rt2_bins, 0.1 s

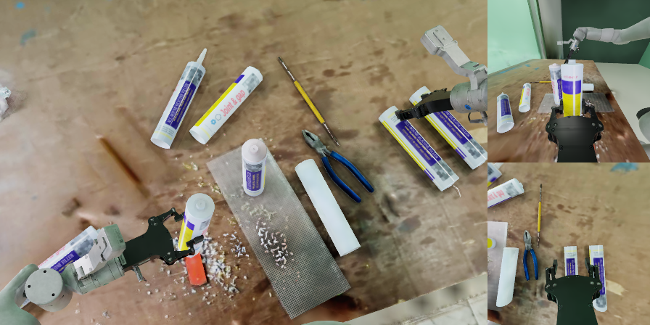R 517 -406 120, 41 24 -88, 36 -93 -9, 70. L 350 110 175, 24 -96 -13, -97 -25 2, 45. Camera 125 61 1048, 35 -8 -93, -23 -97 0

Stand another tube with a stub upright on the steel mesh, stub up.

0 128 128 128 128 128 128 1 128 106 126 118 124 126 134
